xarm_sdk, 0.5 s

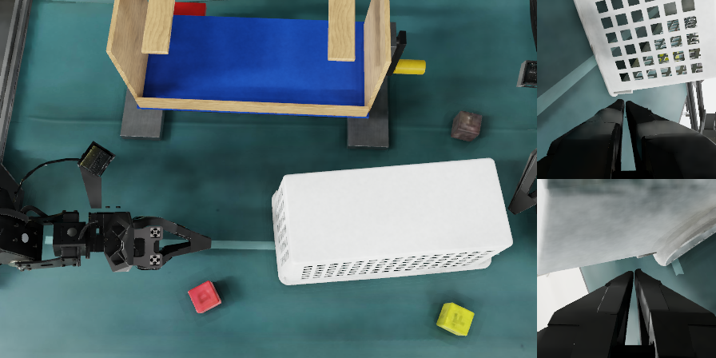R 23 -311 79, -60 59 -54, 41 -36 -84, 0. L -29 97 72, 9 -93 -35, -22 -36 91, 0. Camera -130 2 690, 29 2 -96, 2 -100 -1
right.set_servo_cartesian([23.3, -311.3, 79.0, -122.9, -1.3, 46.6])
right.set_gripper_position(0)
left.set_servo_cartesian([-29.3, 97.5, 72.1, 110.9, -14.0, 0.5])
left.set_gripper_position(0)

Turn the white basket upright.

right.set_servo_cartesian([17.7, -310.2, 73.2, -122.8, -1.3, 47.1])
left.set_servo_cartesian([-29.4, 97.5, 71.9, 111.0, -13.9, 0.4])
